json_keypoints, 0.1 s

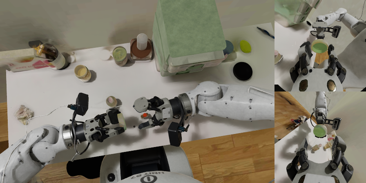R 273 3 184, -12 99 0, 71 8 70, 86. L 265 62 184, 12 -99 0, -70 -8 71, 58. Camera 233 9 842, 19 -3 -98, -15 -99 0
{"right": {"points": [287.0, -116.4, 183.9, 235.2, -1.7, 146.9, 310.0, 7.2, 221.4]}, "left": {"points": [251.1, 180.7, 184.0, 238.2, 58.2, 211.4, 292.6, 64.9, 156.2]}}

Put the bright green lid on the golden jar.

{"right": {"points": [283.3, -94.6, 183.7, 231.5, 20.1, 147.0, 306.2, 28.9, 221.5]}, "left": {"points": [251.4, 181.0, 183.8, 252.7, 60.3, 196.8, 278.5, 63.4, 170.5]}}
